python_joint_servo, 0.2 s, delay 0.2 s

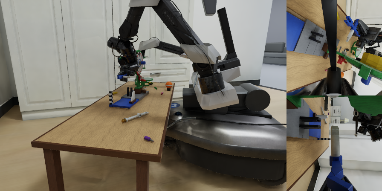R joints 11 146 -87 -49 71 -122, 480 -70 426, 11 99 -8, -6 9 99, 13. L joints -25 113 -72 14 -41 -46, 331 64 492, -7 -77 -63, 33 -62 71, 20. Camera 76 1048 600, 21 -95 -25, -98 -21 0
right.servo_j([0.196, 2.544, -1.526, -0.855, 1.238, -2.127])
right.gripper.move(0.013)
left.servo_j([-0.439, 1.975, -1.257, 0.251, -0.708, -0.804])
left.gripper.move(0.020)

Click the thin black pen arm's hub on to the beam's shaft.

right.servo_j([0.172, 2.523, -1.451, -0.790, 1.311, -2.178])
right.gripper.move(0.000)
left.servo_j([-0.490, 2.066, -1.347, 0.306, -0.667, -0.640])
left.gripper.move(0.000)
